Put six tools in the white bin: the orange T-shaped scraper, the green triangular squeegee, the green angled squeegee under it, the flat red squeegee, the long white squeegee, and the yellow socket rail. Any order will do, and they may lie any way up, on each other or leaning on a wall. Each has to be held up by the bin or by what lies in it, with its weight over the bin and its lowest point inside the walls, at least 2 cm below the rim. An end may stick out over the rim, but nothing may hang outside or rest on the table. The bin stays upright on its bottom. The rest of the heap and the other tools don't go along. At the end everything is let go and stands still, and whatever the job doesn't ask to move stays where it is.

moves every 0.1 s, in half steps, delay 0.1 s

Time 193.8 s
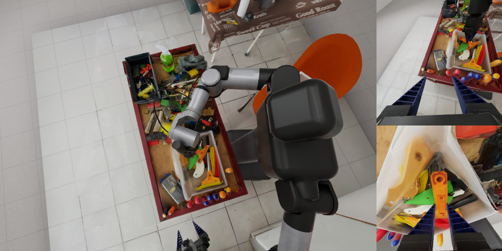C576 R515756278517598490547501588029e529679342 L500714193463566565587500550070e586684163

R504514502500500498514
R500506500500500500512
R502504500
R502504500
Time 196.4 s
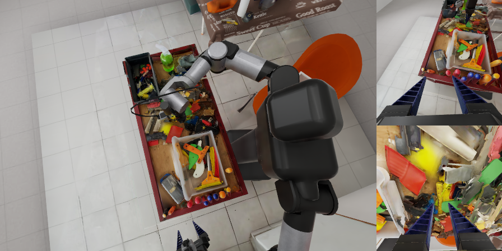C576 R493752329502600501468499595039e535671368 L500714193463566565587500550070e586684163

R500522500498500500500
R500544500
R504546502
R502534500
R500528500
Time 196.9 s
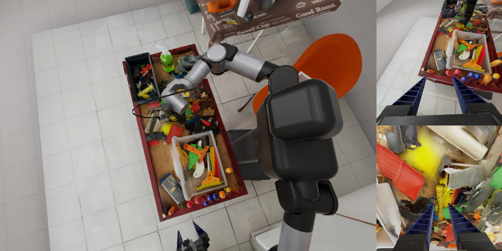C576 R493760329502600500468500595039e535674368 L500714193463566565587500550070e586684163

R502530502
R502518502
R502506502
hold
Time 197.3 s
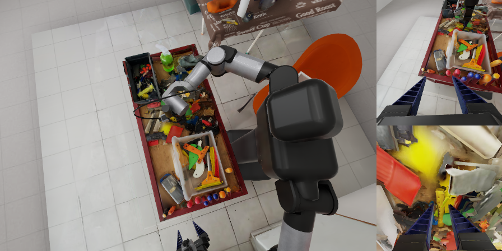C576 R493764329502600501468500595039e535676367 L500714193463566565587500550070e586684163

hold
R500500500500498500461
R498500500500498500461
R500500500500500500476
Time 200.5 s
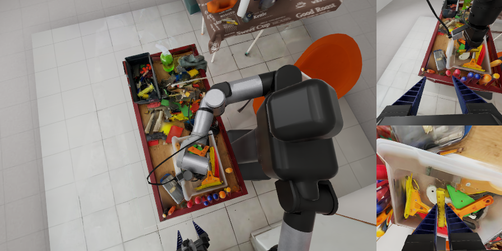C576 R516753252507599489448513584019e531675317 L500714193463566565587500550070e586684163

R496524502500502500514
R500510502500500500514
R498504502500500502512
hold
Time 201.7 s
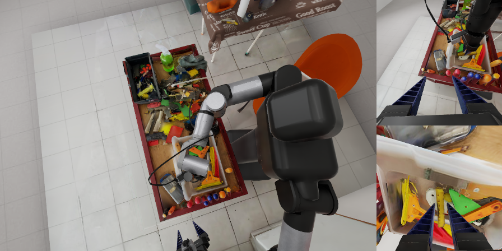C576 R516757253506599489448512585032e532676317 L500714193463566565587500550070e586684163

hold
hold
R494476527500516502500
R490454555498534506500
R485454591497552512509
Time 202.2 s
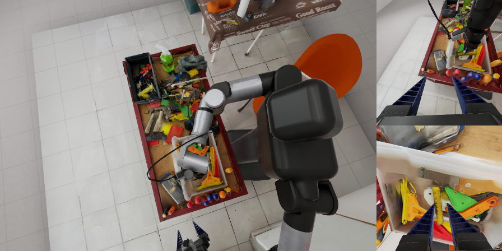C576 R514752258502599489460511591032e530673326 L500714193463566565587500550070e586684163

R489466613497566516509
R490474623501570516511
R492474621503570516507
R488484625505572516510e520500597
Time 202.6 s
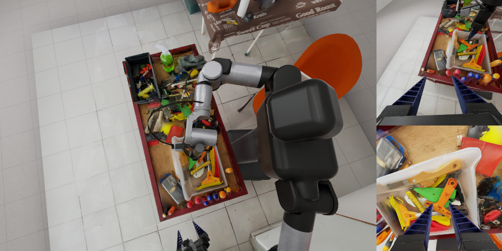C576 R509745287482598495519509598048e529669353 L500714193463566565587500550070e586684163

R486496626507572513507e525510584
R488512625509574511510
R484520626513574513507
R489528629515574509510
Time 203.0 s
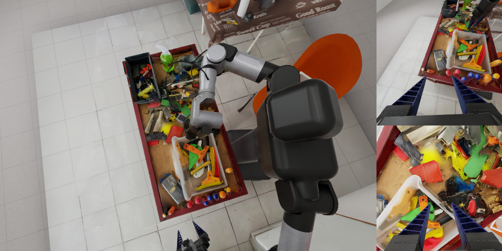C576 R506746310475596512563507577058e533669366 L500714193463566565587500550070e586684163

R488530627515574507507
R489526605514562505507
R491520583512548501500
R495510543506526500500
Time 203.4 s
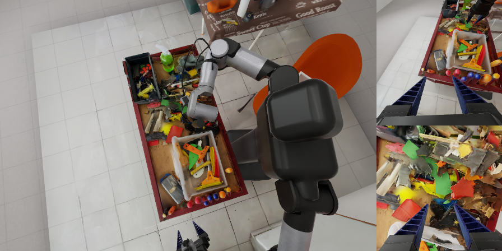C576 R504751331481593531590504542067e537670372 L500714193463566565587500550070e586684163

R499504516502508500500
hold
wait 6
R497522508
R493544515
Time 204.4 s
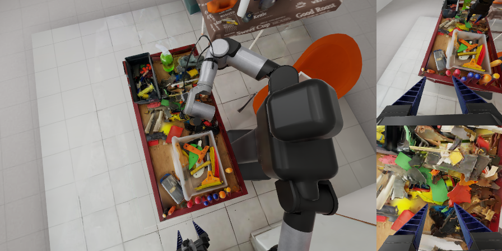C576 R503754334482593532592505539068e538672373 L500714193463566565587500550070e586684163

R497546518
R497534512
R497528510
R497528510
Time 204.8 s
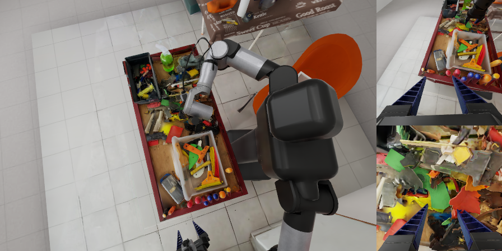C576 R502760336482593532592504539068e538674374 L500714193463566565587500550070e586684163

R498516506
R500506502
hold
hold
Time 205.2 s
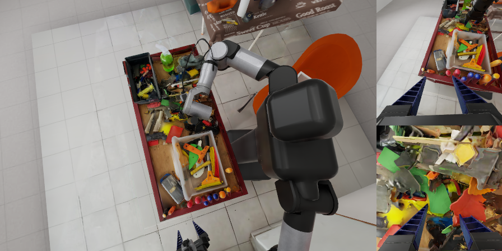C576 R502762337482593532592504539068e539676374 L500714193463566565587500550070e586684163

R500500500498500498460
R500500500498500498460
R500500502500500500460
R500500500500500500460
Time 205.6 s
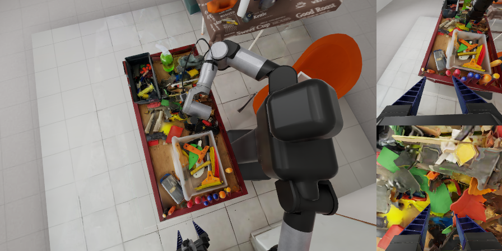C576 R502762337483593531592504539053e539676374 L500714193463566565587500550070e586684163

R500500500500500500460
R502500500500500500460
R502480500501500488490
R504458500500500474490
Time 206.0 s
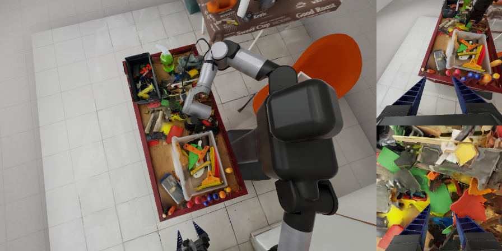C576 R503761337487594532592499540053e538675373 L500714193463566565587500550070e586684163

R498444498500502474490
R504446498500502476490
R533458491501500488490
R559470489e503466514
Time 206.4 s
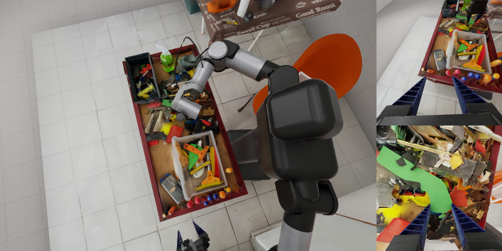C576 R506751337503595532591485538053e536670371 L500714193463566565587500550070e586684163

R565466481498486500490e505456516
R550456478498474502490
R526456476498464504490
R508460479496458504490
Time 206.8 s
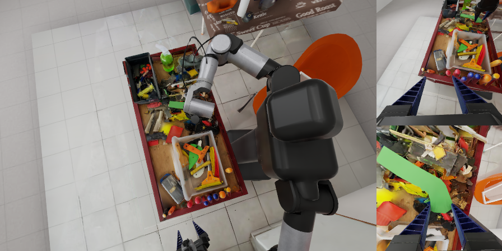C576 R518744332497595531584485553053e537663373 L500714193463566565587500550070e586684163

R497476488496474504490e502468502
R498490496498494502490e500478500
hold
hold
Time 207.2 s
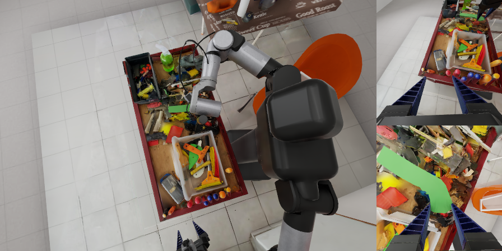C576 R518741331493595529578487562053e537660374 L500714193463566565587500550070e586684163

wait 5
R498492476498472502490
R496482454494444504490
R496482430490424505490
R494486422490416505490
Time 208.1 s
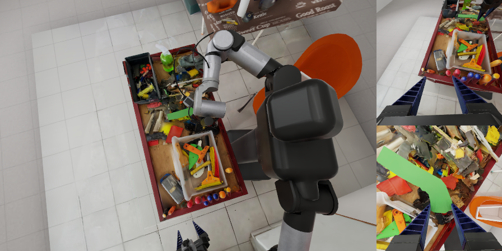C576 R517739323482596522553491584053e536659372 L500714193463566565587500550070e586684163

R495494418490414503490
R497498418488416501490
R497508420488416499490
R497516420490416499490
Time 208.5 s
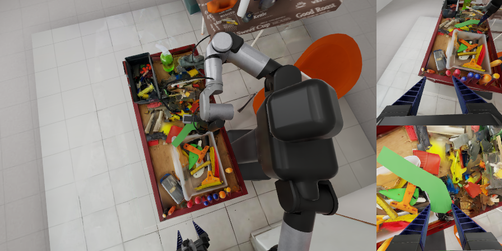C576 R515739305475597497483499599053e534660369 L500714193463566565587500550070e586684163

R500528426492418497490
R500534430492418495490
R499542436491418491490e492548481
R499546438493418491490e489554469
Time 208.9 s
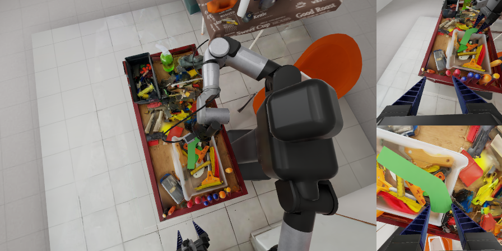C576 R515745292485597480433505574053e533664365 L500714193463566565587500550070e586684163

R499544442493428491490
R500540448495434490490
R498540470498464494490
R497538488500492498490
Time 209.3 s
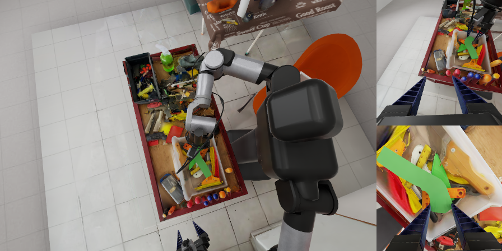C576 R515753282501596474408511537053e531671359 L500714193463566565587500550070e586684163

R502524498500500500514
R502510498500500500514
R502504498500500500512
hold
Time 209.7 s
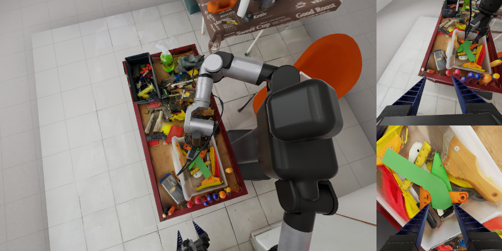C576 R515756282501597474408511538065e531673357 L500714193463566565587500550070e586684163

hold
hold
R491462511506498502505
R478422524514498503505
R436426547523496508511
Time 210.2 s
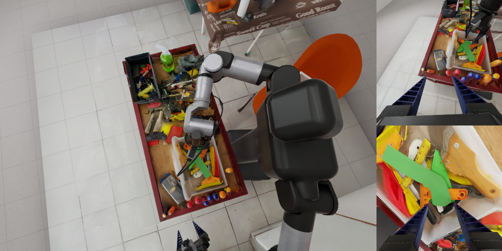C576 R514749284501598479408509537069e530670356 L500714193463566565587500550070e586684163

R408458574529496510509
R399492589533498507513
R399512587533498507509e493504464
R418526573529498508509e495516464
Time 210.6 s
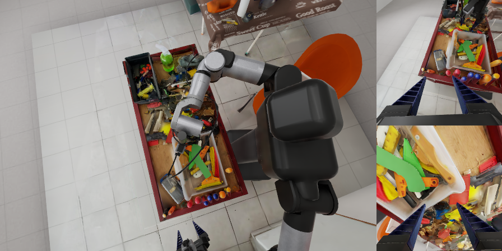C576 R494745301495600502406494534085e528664351 L500714193463566565587500550070e586684163

R440530553521498506505
R472520528512498501500
R493506509
hold
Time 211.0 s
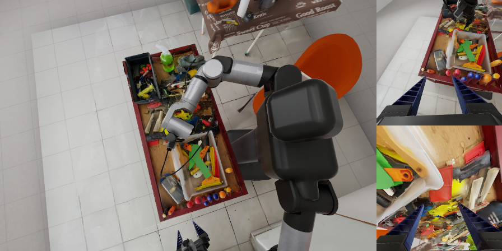C576 R487749308493599512406489532089e528666347 L500714193463566565587500550070e586684163

hold
hold
R498520504492500503500
R497542506484500505500
R501544510490500503500
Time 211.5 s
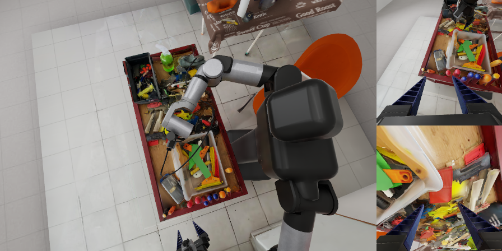C576 R486753309491599506406489532089e528668349 L500714193463566565587500550070e586684163

R502534504
R500528500
R500530502
R498518502
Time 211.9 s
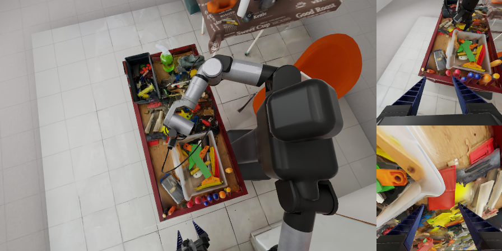C576 R486759309490599505406489532089e529671351 L500714193463566565587500550070e586684163

R500506502
hold
hold
R500500500498500500460
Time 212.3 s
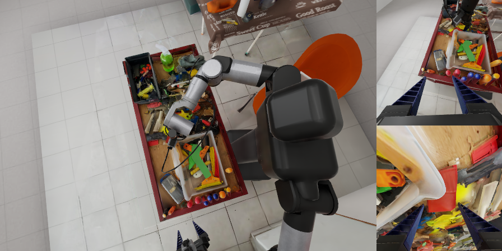C576 R486760309491599505406489532089e529672351 L500714193463566565587500550070e586684163

R500500500498500500460
R500502500500500500460
R500502500500500500460
R500502500500500500460
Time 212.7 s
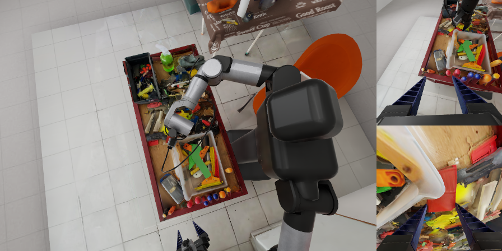C576 R486760309490599505406489532073e529672351 L500714193463566565587500550070e586684163

R500502500500500500460
R477490518
R455476536
R459448534500518500490
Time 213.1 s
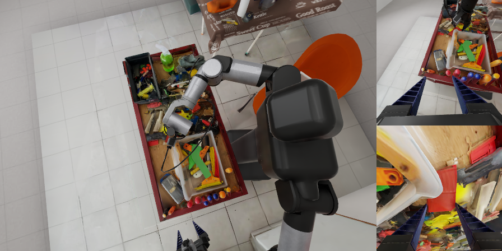C576 R482759313491599505406490531073e529670351 L500714193463566565587500550070e586684163

R475428518498534496490
R484450503496522498490
R490480501498506502490
R498496500
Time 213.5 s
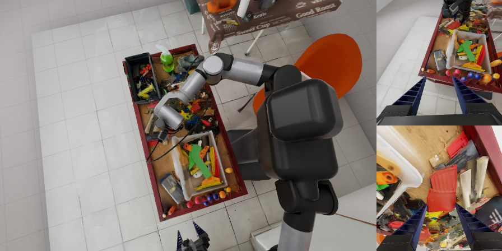C576 R479750315493600505411492545073e528667351 L500714193463566565587500550070e586684163

hold
R498496502
R498496502
hold
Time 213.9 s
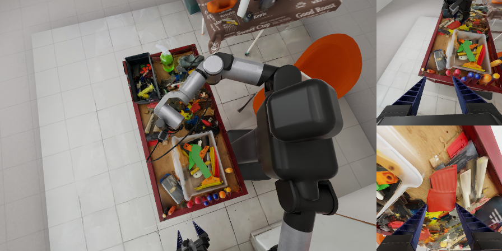C576 R479750315493600504411492545073e528666351 L500714193463566565587500550070e586684163

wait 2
R520468480498518496490
R543438462496534494490
R569438434494540495490
R588456423491544493490
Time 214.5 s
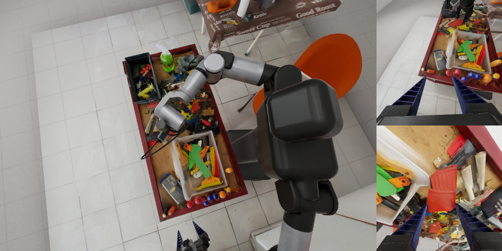C576 R487741308497600503424496564073e528664351 L500714193463566565587500550070e586684163

R599480412489542493490
R601494411489544493490
R605510411489544493490
R603522415490544495490
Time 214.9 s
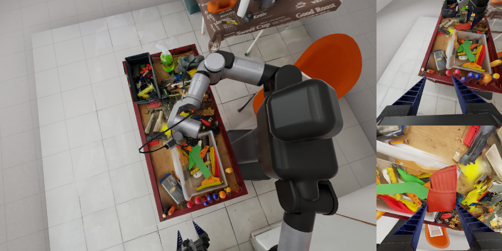C576 R510739288501600495455505589073e528665349 L500714193463566565587500550070e586684163

R583552433490540495490
R564578451490536497490
R538572479496522496490
R521550492
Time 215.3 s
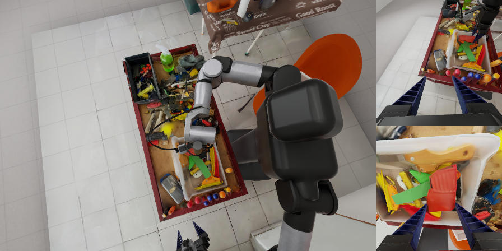C576 R521750279501599489475511596073e528670348 L500714193463566565587500550070e586684163

R504526500500502498514
R504512502500500498514e504518502
R500504500500500500511e502512502
R502504498
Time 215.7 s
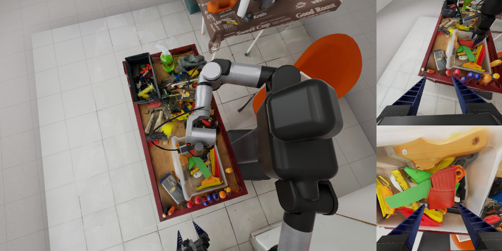C576 R521753279501599489475511596085e529673348 L500714193463566565587500550070e586684163

R502502500
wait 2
R502462506
R503422512
R501394532
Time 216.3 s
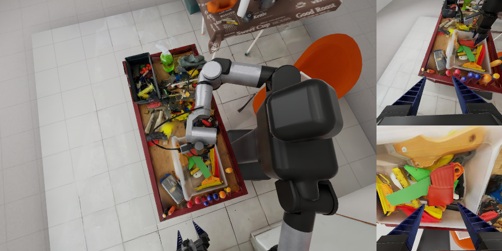C576 R521746281502599489476511596085e529670351 L500714193463566565587500550070e586684163

R507392556
R506412554
R505432538
R504464520
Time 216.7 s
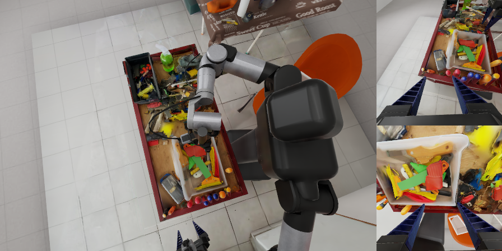C576 R523728291502599489476511596085e530661359 L500714193463566565587500550070e586684163

R500488504
hold
hold
hold
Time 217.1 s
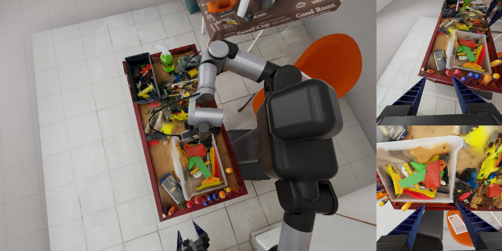C576 R523727292502599489476511596085e531660360 L500714193463566565587500550070e586684163

hold
hold
hold
hold
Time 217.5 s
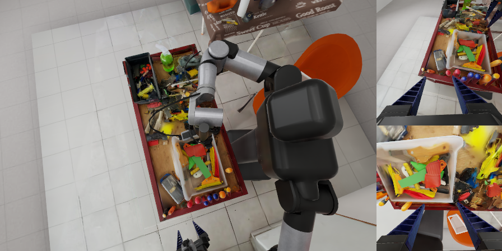C576 R523727292502599489475511596085e531660360 L500714193463566565587500550070e586684163

hold
hold
hold
hold
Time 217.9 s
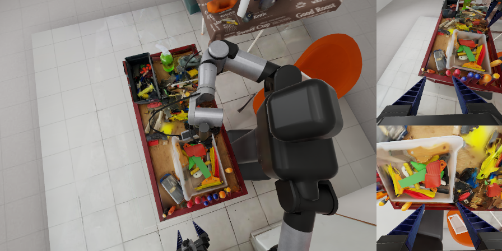C576 R523727292502599489475511596085e531660360 L500714193463566565587500550070e586684163

hold
hold
hold
hold
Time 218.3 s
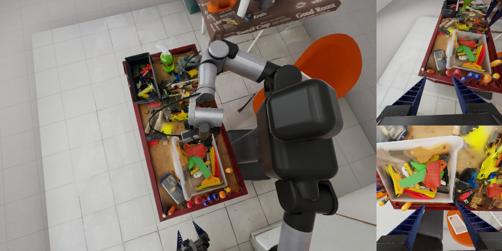C576 R523727292502599489475511596085e531660360 L500714193463566565587500550070e586684163

done
